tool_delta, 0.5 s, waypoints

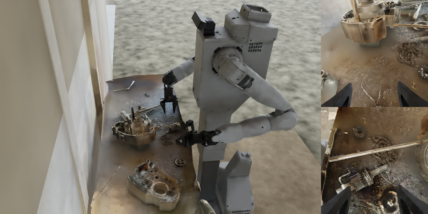R 58 1165 1644, 5 82 -57, -97 -9 -22, 59. L 113 1161 1370, -76 44 48, 61 24 75, 58. Camera 1319, 0 56 83, 100 0 0

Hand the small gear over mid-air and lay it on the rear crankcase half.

R603473596527477467499 L502441483544500497501
